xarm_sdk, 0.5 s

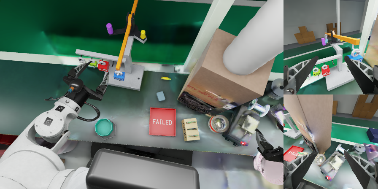R 259 -411 254, 77 29 -57, 37 -93 2, 82. L 352 222 273, 94 -23 -26, -26 -96 -10, 82. Camera 107 6 907, 27 5 -96, 20 -98 0
right.set_servo_cartesian([259.3, -411.1, 253.6, 178.0, -55.0, 23.3])
right.set_gripper_position(850)
left.set_servo_cartesian([352.2, 221.8, 273.2, -158.7, -73.7, -35.9])
left.set_gripper_position(850)

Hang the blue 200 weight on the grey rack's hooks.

left.set_servo_cartesian([332.7, 220.6, 259.3, -177.8, -74.2, -13.5])
